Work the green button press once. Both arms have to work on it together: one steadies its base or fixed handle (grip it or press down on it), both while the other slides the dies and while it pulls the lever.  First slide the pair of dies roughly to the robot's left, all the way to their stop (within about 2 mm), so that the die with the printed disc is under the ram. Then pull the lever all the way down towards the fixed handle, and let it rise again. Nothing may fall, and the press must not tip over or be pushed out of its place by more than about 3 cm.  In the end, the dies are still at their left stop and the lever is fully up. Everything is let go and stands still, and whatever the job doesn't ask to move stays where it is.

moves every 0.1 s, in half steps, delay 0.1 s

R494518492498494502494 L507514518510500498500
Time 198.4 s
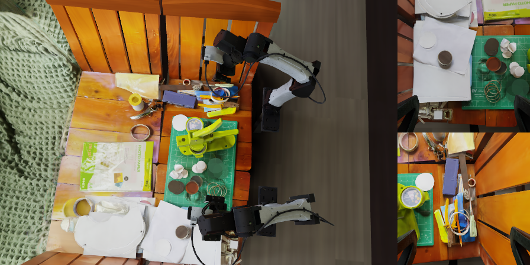C577 R521803382452587507511497599098 L511804244454588505509499600098

R487534484496488504494 L515526536520502495500
R479550475494482508486 L522540561532502493500
R471548467492476514489 L526538577540502493500
R469530467493476518494 L520524571536502497500
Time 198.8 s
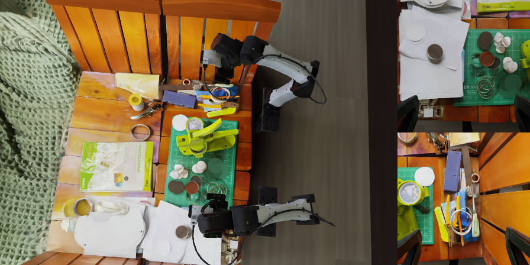C577 R521812381455589504508500600086 L513811248459590512509490599098

R463528465493472520488 L518522573538500499494
R459532463493470522489 L518526577542500497494
R467528465493474520494 L516522567536500497500
R465530463491472520488 L516520571540500497500
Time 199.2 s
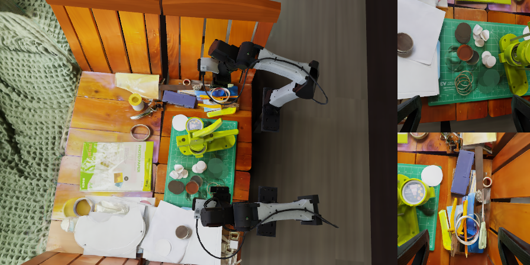C577 R517821377453588495498504600073 L518817258463589528508474596093

R461530463491470524488 L516520577544500497500
R467522465493472522494 L516518565538500497500
R467526463491470520489 L516516571542502497494
R463526461491468522489 L514516576546500497494
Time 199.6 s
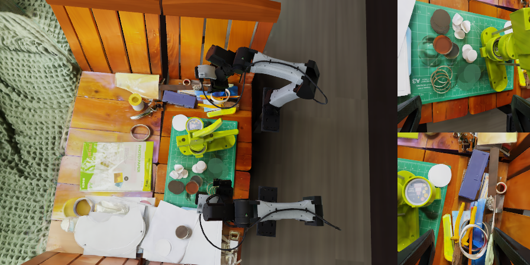C577 R514829374450586487488508599059 L521823267467585542506457590091

R469522467491472520494 L514512564538502497500
R469530465489470518488 L514510570542502497500
R463534463489466520489 L512508574546500497500
R469528467490472516494 L512506562538502497500
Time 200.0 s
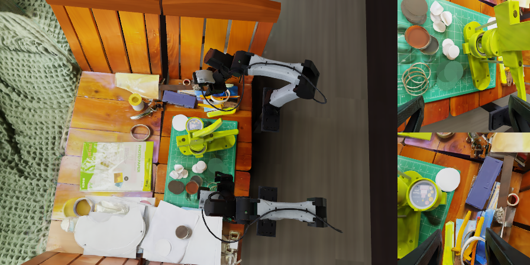C577 R511835370447582478476510597043 L524828276470577556504442581087

R471534467490470516488 L512504566542502495494
R469532465489468518488 L510502574546502497494
R467542461487464520483 L519514587554502494494
R467548461485462518489 L521510591558502492500
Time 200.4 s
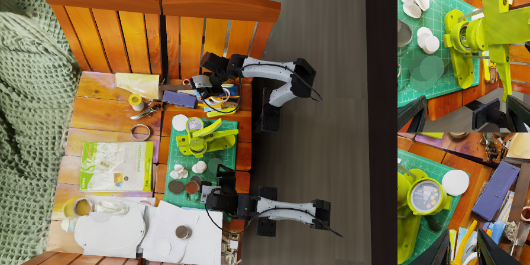C577 R508843367447579468464513592027 L528834286475568569500428570081

R467544461485460520484 L511498588560500494500
R467538463485460522490 L507490590560500496500
R471534463483460523487 L503484584558500498500
R475530465483462521492 L502476576556500500500
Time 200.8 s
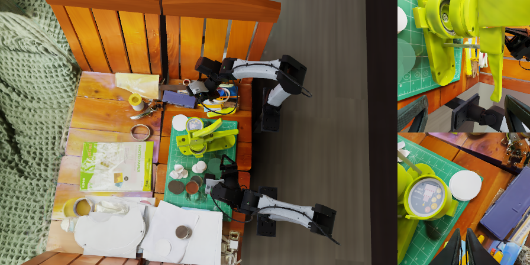C577 R505853362451575455450517585005 L533842298480551583493414551079

R481518471487470520500 L492464556544498505500
R485514474487472518500 L490458548540500507500
R489510476488474516500 L491462542536500507500
R491514476488474514500 L499474538532502503500
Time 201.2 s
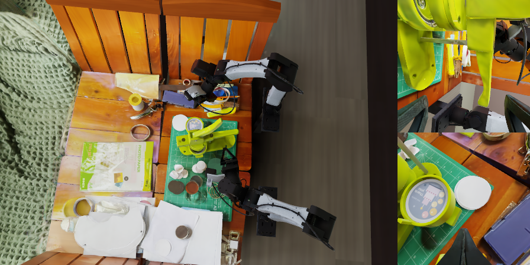C577 R502858359453570446438517576000 L534843307480536591490407534079

R493510480488478510500 L501476530526502503500
R491502484490482512500 L497470526524502507500
R490498486490482512500 L497472524522500507500
R486496488490482512500 L501480524520502507500
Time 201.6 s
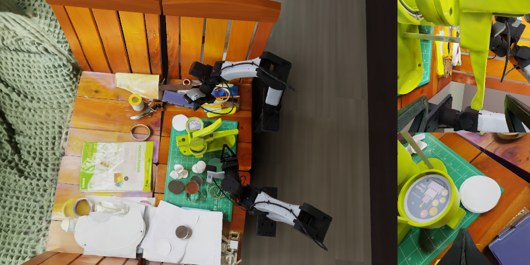C577 R502862357457567440431518570000 L534843311481526595488404524079

R486498488488482512500 L501482522518500505500
R488500488488484510500 L499482520518500507500
R492496488488486508500 L497480516516498507500
R492490490490490508500 L496480510512498508500
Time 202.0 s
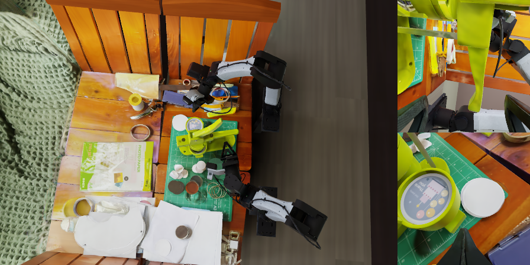C577 R501864356459565436426518565000 L535843314482521596486403519079

R494484492492494508500 L496478506510498508500
R496484494492496506500 L496480504508500508500
R496486494492496504500 L498486502506500506500
R498486494492496504500 L500490502
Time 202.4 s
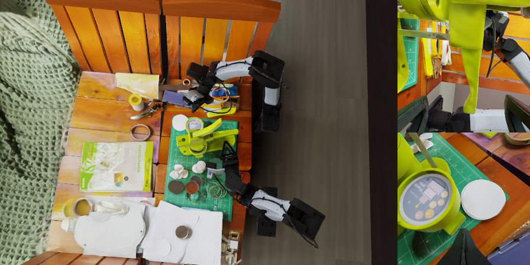C577 R500864356459564434424517563000 L535842315481517597487402515079

R498488494492496504500 L502494502
R500494496 L502496500
R502498496
hold
